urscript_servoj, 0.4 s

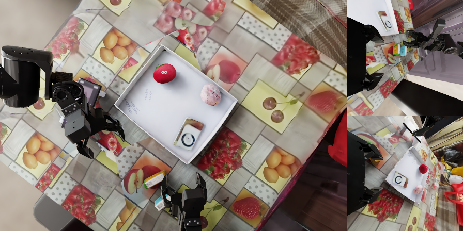R joints -5 -54 65 -116 -48 21 -17, 268 -87 76, 43 52 -74, 67 -73 -13, 83. L joints -13 60 -64 -97 12 -17 -52, 201 119 127, -30 -77 -56, -93 36 0, 89. Camera 372 33 937, 2 1 -100, 65 -76 0
servoj([-0.0842, -0.9497, 1.1417, -2.0184, -0.8422, 0.3639, -0.2976]) # right
rq_move(59) # right
servoj([-0.2244, 1.0390, -1.1171, -1.6982, 0.2120, -0.3025, -0.9124]) # left
rq_move(43) # left

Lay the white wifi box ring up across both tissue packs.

servoj([-0.1936, -0.6777, 0.9640, -1.9440, -1.1677, 0.7871, -0.6101]) # right
rq_move(73) # right
rq_move(42) # left
